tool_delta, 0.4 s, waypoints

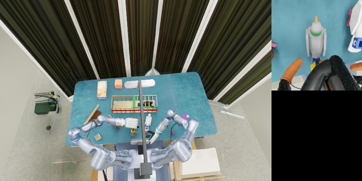R 45 1288 302, -60 69 40, -12 42 -90, 29, tips -37 93 115, -58 117 140, -43 77 79, -57 76 66, -73 78 57. L -44 1238 381, 4 100 0, 98 -4 -18, 61, tips 17 84 130, 34 141 143, 30 84 80, 44 81 69, 59 84 56. Camera 1354, -2 86 51, 100 2 0

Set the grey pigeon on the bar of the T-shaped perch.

R509505490500501499506t500500499i500499500l500500500 L516498512504514499510t500499501i500501500
